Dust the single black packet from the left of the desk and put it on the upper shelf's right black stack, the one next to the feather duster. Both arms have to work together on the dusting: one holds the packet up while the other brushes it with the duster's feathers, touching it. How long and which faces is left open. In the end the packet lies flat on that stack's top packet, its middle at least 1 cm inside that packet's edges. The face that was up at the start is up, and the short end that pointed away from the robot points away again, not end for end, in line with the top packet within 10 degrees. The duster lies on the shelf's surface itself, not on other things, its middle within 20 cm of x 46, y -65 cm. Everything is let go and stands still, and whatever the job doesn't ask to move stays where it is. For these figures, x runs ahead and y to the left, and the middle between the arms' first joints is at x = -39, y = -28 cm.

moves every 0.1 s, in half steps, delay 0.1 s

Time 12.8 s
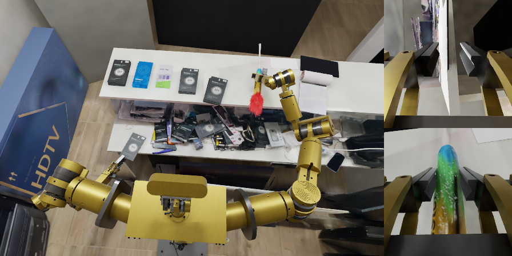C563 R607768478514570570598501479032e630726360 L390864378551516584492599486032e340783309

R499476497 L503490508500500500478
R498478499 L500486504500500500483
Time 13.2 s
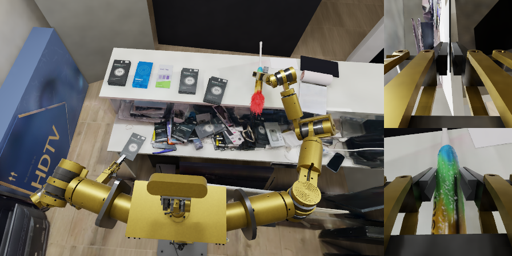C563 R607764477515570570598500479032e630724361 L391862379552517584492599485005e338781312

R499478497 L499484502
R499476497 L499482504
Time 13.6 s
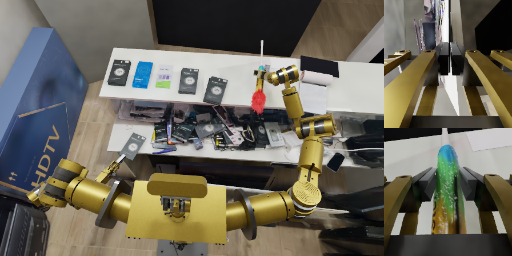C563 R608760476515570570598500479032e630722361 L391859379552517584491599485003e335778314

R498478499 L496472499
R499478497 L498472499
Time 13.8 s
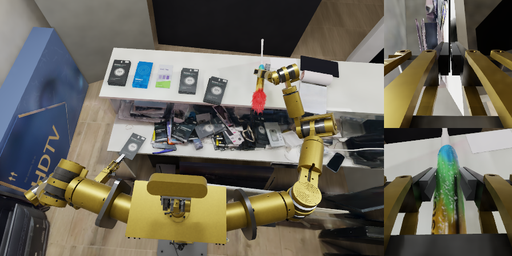C563 R607758476515570570598500479032e630721361 L391857378552517584491599485003e332776315

R499478497 L497474501
R499478497 L496474500
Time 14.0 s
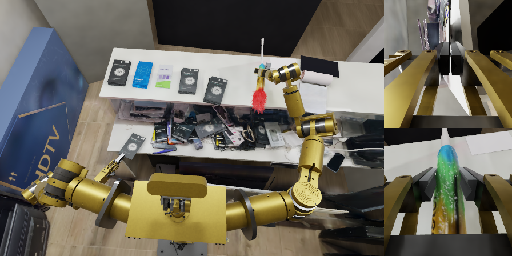C563 R607756476515570570598500479032e630720361 L391854378552517584491599485002e330774316

R498476499 L496472499
R498476499 L498472499
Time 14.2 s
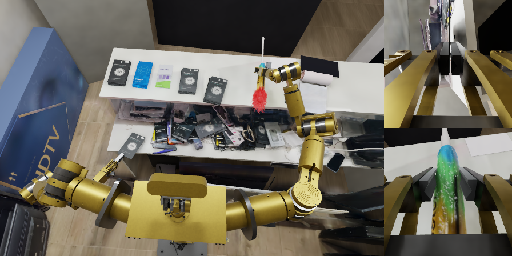C563 R607754476515570570598500479032e629718362 L391851378552517584491599485003e328772317

R498486499 L497484501
R500494500 L497494501
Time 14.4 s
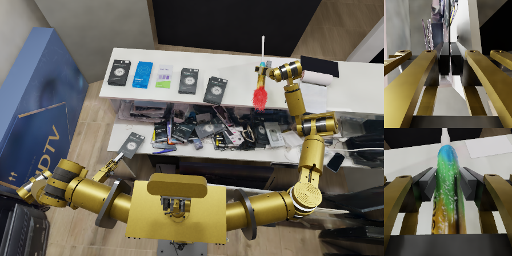C563 R607752475515570570598501479032e629717362 L391849378552517584491599485003e327771318

hold
hold
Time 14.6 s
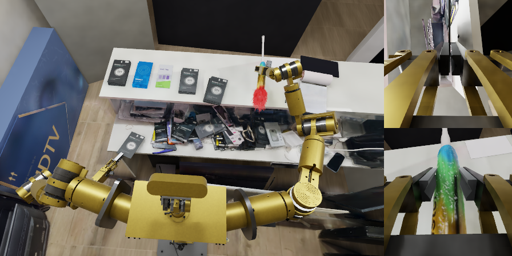C563 R607751475515570570598501479032e629717362 L391849378552517584491599485003e326770318

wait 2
L506500502e504504500
L521496506503498499498e511510500
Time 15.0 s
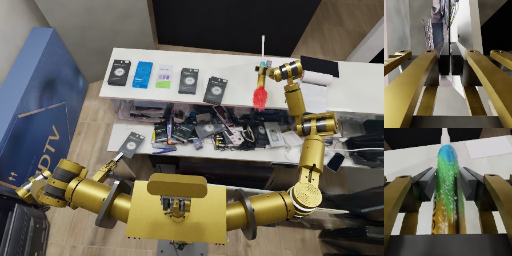C563 R607751475514570570598501479032e629717362 L391848378552517584491599485003e326770318

L541490510505496498498e519516501
L566486513506494496498e528524505
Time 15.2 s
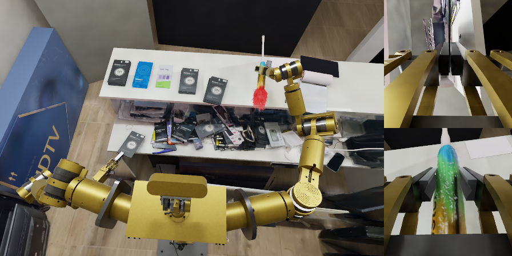C563 R607751475514570570598501479032e629717362 L394847379551515585491599487003e328772318

L585480519506492496498e536528506
L601472521506492496498e544530509
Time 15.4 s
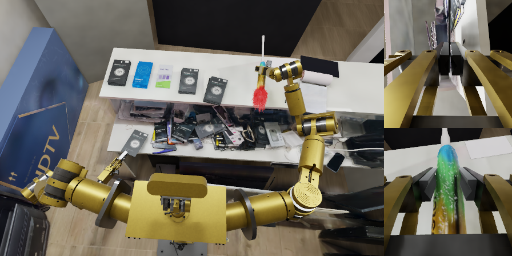C563 R607751475514570570598501479032e629717362 L400846381549513586492599489003e331774318

L616462522504492495498e551532512
L629454521505492493498e559534513
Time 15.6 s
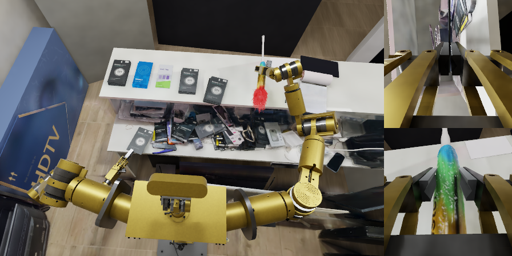C563 R607751475514570570598501479032e629717362 L410843383546511588492599492003e335777319

L639444519503492493498e570536513
L649434516502494494498e575534512
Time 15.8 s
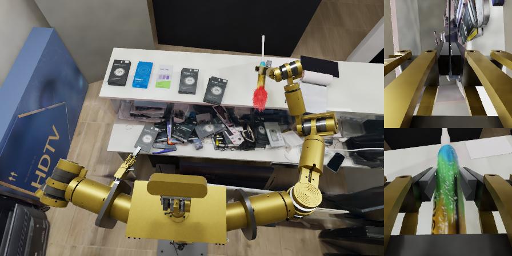C563 R607751475514570570598501479032e629717362 L427837385543508590493600494003e344781321

L652420513500496494498e578530514
L652408507498498493498e583526513
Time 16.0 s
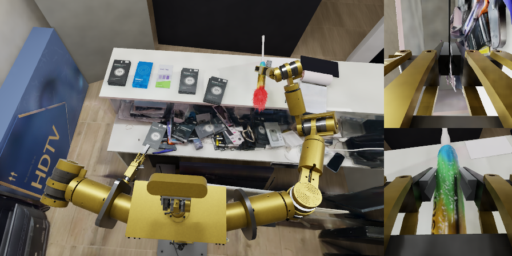C563 R607751475514570570598501479032e629717362 L439831387542508591494600494003e349784322

L655398501498502493498e587522513
L651390493498506493498e590518512
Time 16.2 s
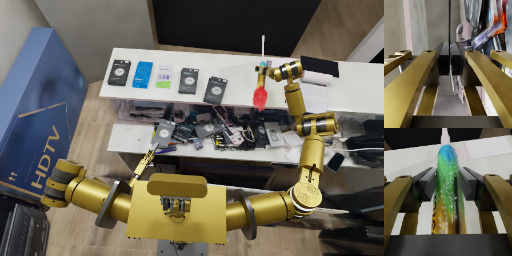C563 R607751475514570570598501479032e629717362 L454822387542508591494600494003e358786323

L645380487498508493498e590514512
L637374481498510493498e591508510
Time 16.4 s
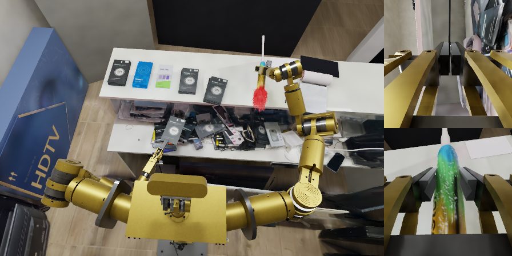C563 R607751475515570570598501479032e629717362 L469810386544507590495600494003e367788324

L625370477500512494498e590504508
L614368472500512494498e584500505
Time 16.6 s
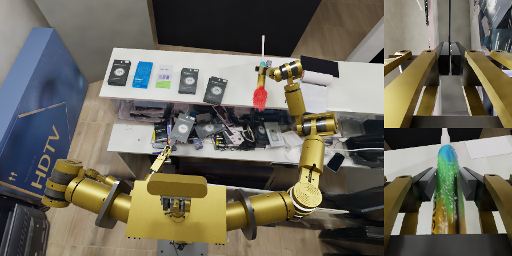C563 R607751475515570570598501479032e629717362 L483798384547507588495600495003e375789325

L601370469501514492498e578496505
L587376466503516493498e569492504
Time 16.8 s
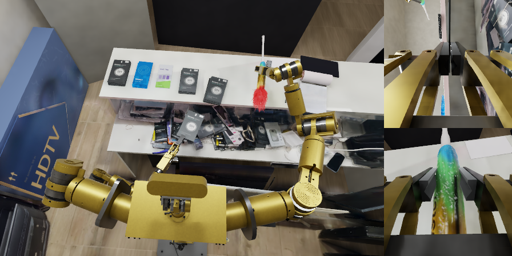C563 R607751475515570570598501479032e629717362 L494785382551506586496600496003e384789326

L570388465504514495498e561492503
L556402468502512494498e554492500
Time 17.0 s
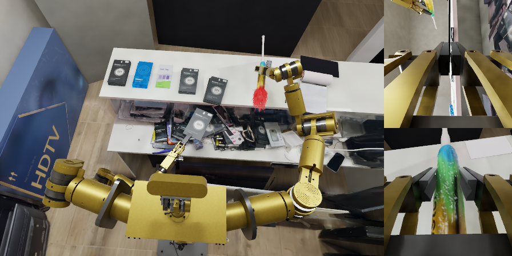C563 R607751475515570570598501479032e629717362 L504770377557503582497600498003e392788326

L543420472502510494498e543492500
L530440479502508494498e530494501
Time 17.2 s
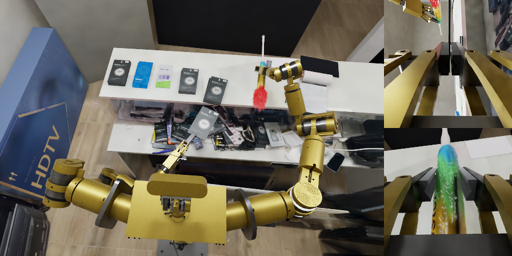C563 R607751475515570570598501479032e629717362 L507763375559502581498600499003e395787326

L518464488501504496498e517496500
L506486496e506498500
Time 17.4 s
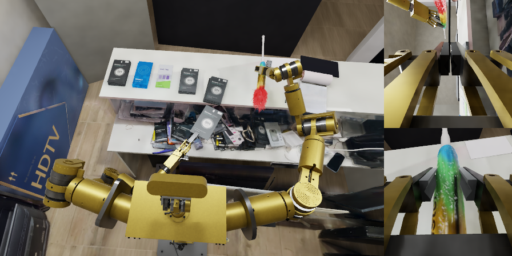C563 R607751475514570570598501479032e629717362 L510758373561501579500600500003e398787326

L503496499
hold
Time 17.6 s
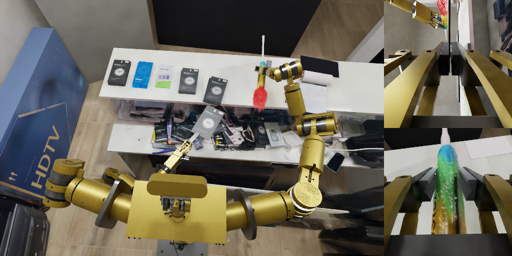C563 R607751475514570570598501479032e629717362 L511757373562500579500600500003e399787326

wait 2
R478496496501498498490e488500504
R424486485504492495490e466506510
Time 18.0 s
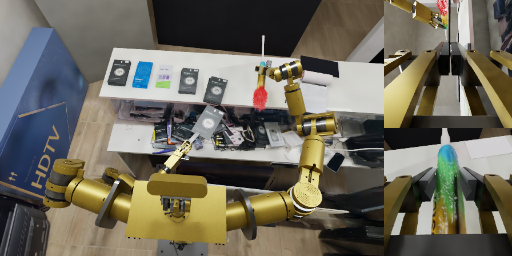C563 R607751475515570570598500479032e628717362 L511757373562500579500600500003e399787326

R354472466509484493490e440514515
R305460444514476493490e416520516
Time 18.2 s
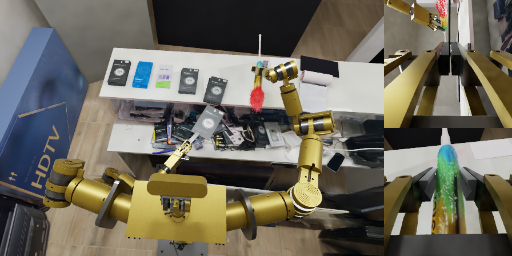C563 R597748473514568572598499482032e624718363 L511757373562500579500600500003e399787326

R283448425517474494490e402524513
R287444409520476499490e398524509
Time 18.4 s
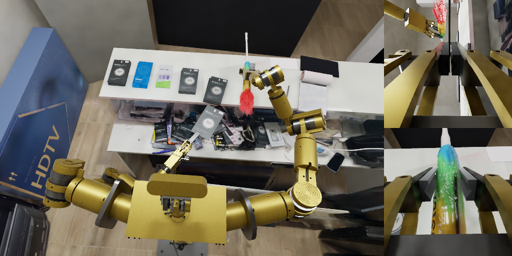C563 R572742464509562578600496492032e613721365 L511757373562500579500600500003e399787326

R310444403519476506490e407522502
R355454415517482507490e428520497
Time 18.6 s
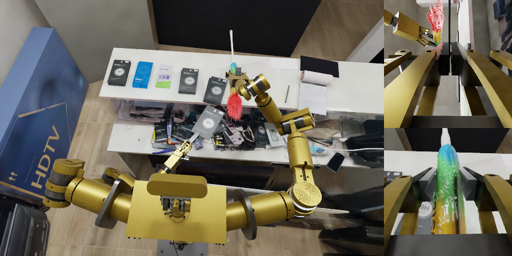C563 R552736454502557582600498500032e604722365 L511757373562500579500600500003e399787326

R413472444510490506490e454512497
R460490476505494504490e481506499
